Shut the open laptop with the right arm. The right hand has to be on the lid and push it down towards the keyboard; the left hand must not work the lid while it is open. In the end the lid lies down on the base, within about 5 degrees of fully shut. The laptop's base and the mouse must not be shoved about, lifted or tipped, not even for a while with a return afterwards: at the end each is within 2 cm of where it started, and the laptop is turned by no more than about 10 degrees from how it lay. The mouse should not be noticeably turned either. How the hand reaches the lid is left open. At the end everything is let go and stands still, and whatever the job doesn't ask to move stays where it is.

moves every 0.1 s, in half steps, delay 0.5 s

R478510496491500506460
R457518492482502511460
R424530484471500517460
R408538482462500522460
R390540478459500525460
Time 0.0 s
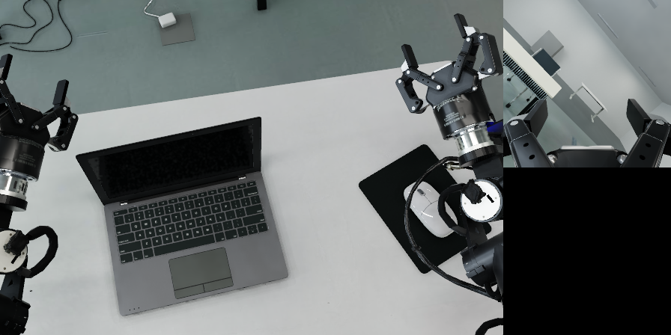C566 R565693396471484594567426508088e585688275 L422693380514486598437423498089e418683256

R386538478459500527469
R382538479459500527487
R382534481458502529500
R380534481458502529500
R378534480459500527500
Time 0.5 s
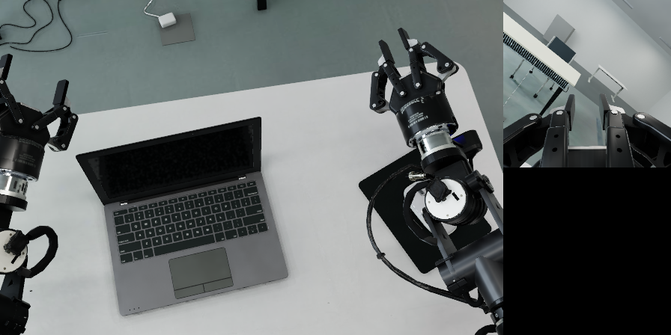C566 R550700393475504597577440522022e584691272 L422693380514486598437423498089e418683256

R380536479457500527500
R382534479456502529500
R387530482461502526500
R393530483463502524500e422438525
R419522486473500517500e444440520
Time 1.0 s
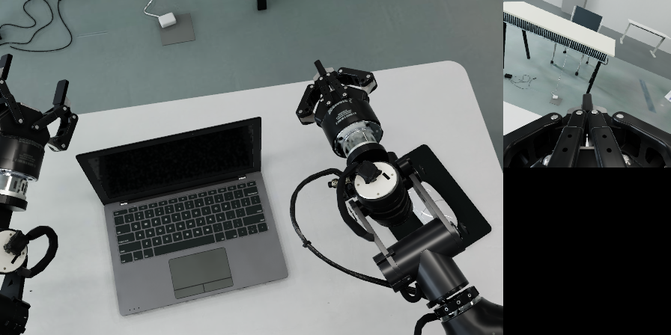C566 R523712387473536589588472538000e570693277 L422693380514486598437423498089e418683256

R452508496482500507500
R476502498491500505500
R486496498
hold
hold
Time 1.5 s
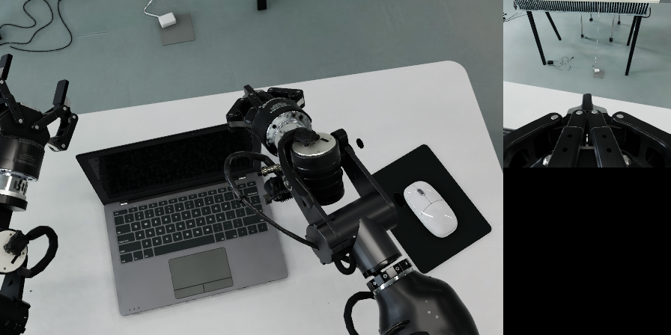C566 R496721382463558573592509539000e550684282 L422693380514486598437423498089e418683256

hold
R498512498
R498524498
R501536492
R504538489
R505526481
R508514475
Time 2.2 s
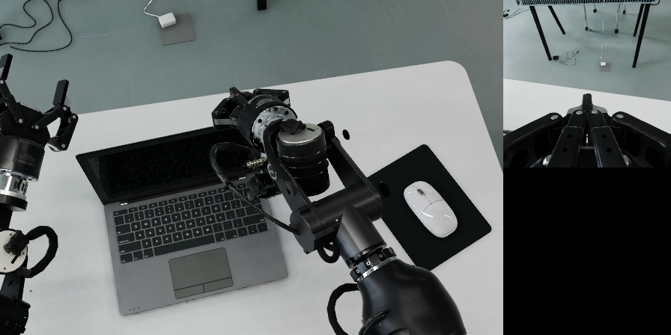C566 R491722382462561569591513539000e545679284 L422693380514486598437423498089e418683256

R513508462496498497500e554530495
R519510449494496497500e564530493
R530512432495492491500
R533520415493492493500
R531532406491492494500
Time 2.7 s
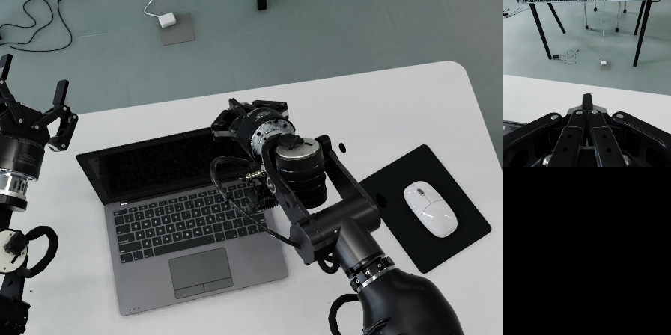C566 R491727379462561569591513539000e547684282 L422693380514486598437423498089e418683256

R533540404491490492500
R535554409490490490500e573514476
R534564413490490490500e563510475
R530572420492490490500
R528580424491490492500
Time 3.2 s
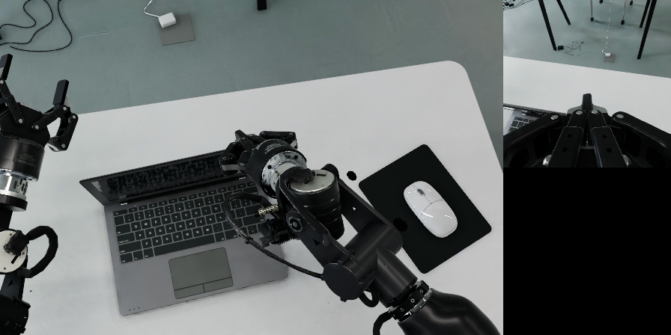C566 R494728363459564565589513543000e562692278 L422693380514486598437423498089e418683256

R524590431489490492500
R522594435487488492500e534492492
R518594446493492495500e525492494
R523592463499498494500
R517586471
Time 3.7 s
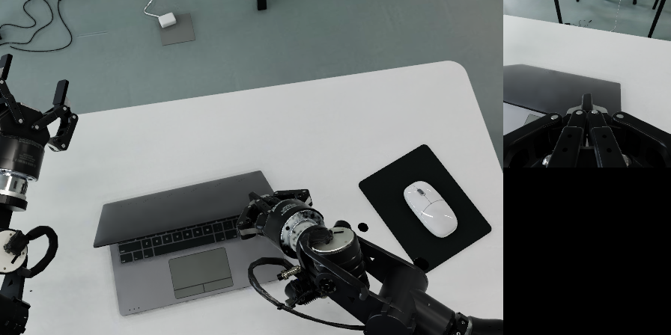C566 R500741341458571556586512550000e577696273 L422693380514486598437423498089e418683256

R509580473
R505560483
R504546487
R501528492
R501520494
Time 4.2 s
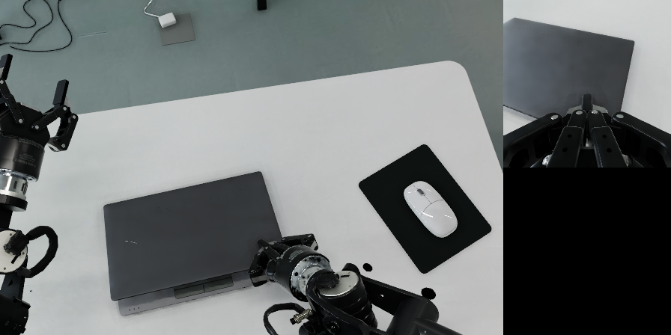C566 R504762329457575550583511555000e582698268 L422693380514486598437423498089e418683256

R501510496
R503508496
R503506496
R503504496
R503504496
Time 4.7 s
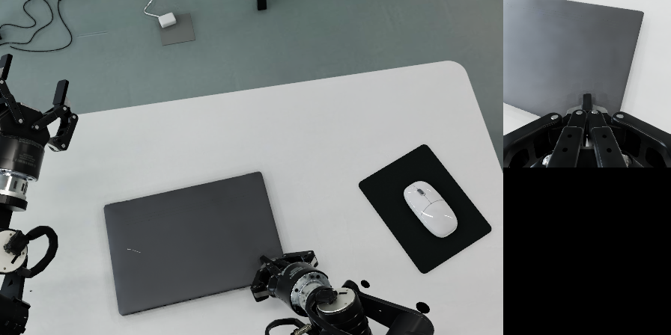C566 R505773326458576550583511554000e580701266 L422693380514486598437423498089e418683256

R503504496
R503504496
R503504496
R502504498
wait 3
R500482500500500500540
R500462500500500500540
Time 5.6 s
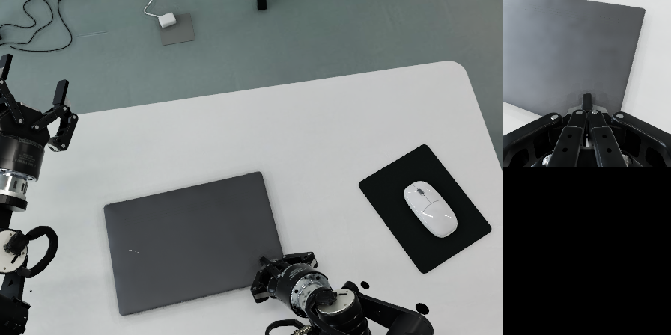C566 R505774326458576549583511554000e581701266 L422693380514486598437423498089e418683256

R505426495500500502540
R510404488502500502540
R515402482504500501540
R519414475502500500532e541458509
R516440478500500500517e534458514
R514456492504498499506
R506478499
R502490500e507484507
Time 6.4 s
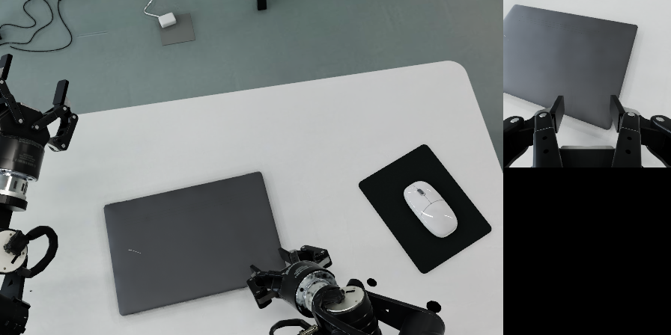C566 R506760323458577548583511554063e586698266 L422693380514486598437423498089e418683256

R500496500e503490507
R499494504
R500496502
R500496502
R500496502e499508496
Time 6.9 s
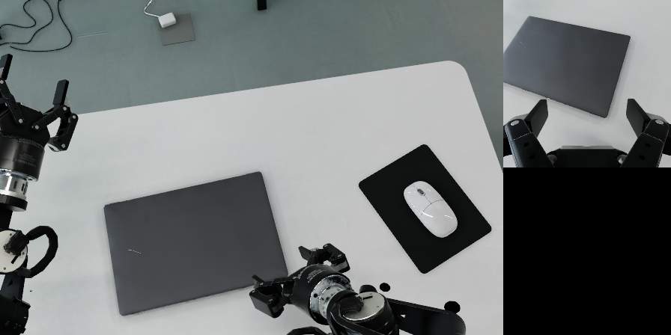C566 R509749318457576548583511555088e592691267 L422693380514486598437423498089e418683256

R497494504e499512492
R498496502e498514489
hold
hold
R498496502
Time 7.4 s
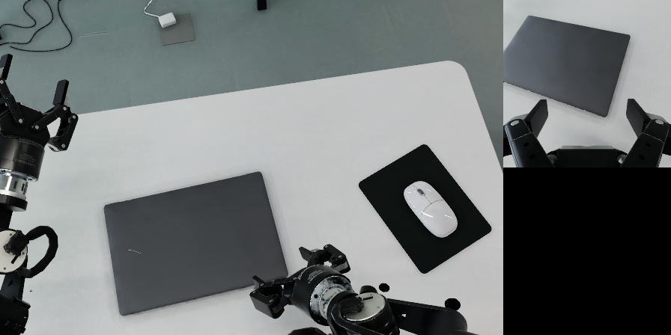C566 R510749318457576548583511555088e593689269 L422693380514486598437423498089e418683256

R498496502
hold
hold
hold
hold
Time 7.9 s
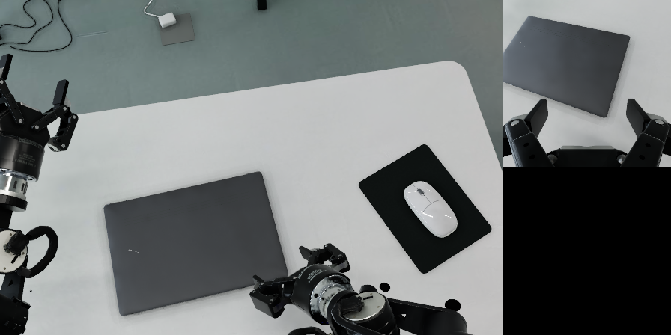C566 R509749318457576548583511555088e593690268 L422693380514486598437423498089e418683256

hold
hold
hold
hold
hold
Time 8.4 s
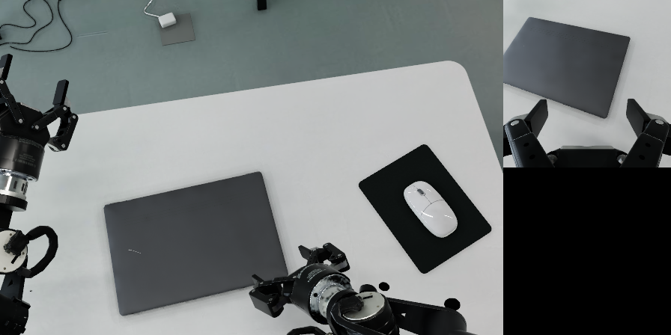C566 R509749319457576549583511555088e593689269 L422693380514486598437423498089e418683256

hold
hold
hold
hold
hold
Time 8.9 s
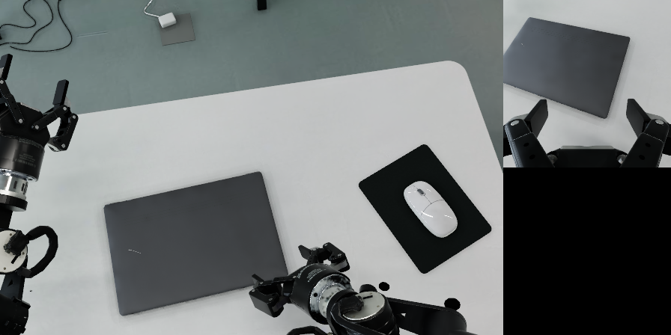C566 R509749319457576549583511555088e593689269 L422693380514486598437423498089e418683256

done
